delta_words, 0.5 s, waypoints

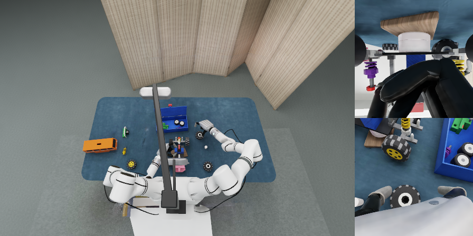R 151 1218 544, -57 80 -16, -33 -5 94, 82, tips -5 75 143, -13 146 153, -14 79 81, -30 80 71, -46 83 61. L -23 1209 383, 95 31 3, -3 0 100, 30, tips 0 91 122, 20 121 148, 18 80 81, 34 81 71, 54 79 71. Camera 1288, -1 88 48, 100 1 0

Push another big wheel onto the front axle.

R right 23 down 27 near 11 tipnear 6 cw 7 tipleft 12 open 7t500501500l500500500 L left 2 down 1 away 1 tipaway 0 close 30t500500501i500500500l500500500
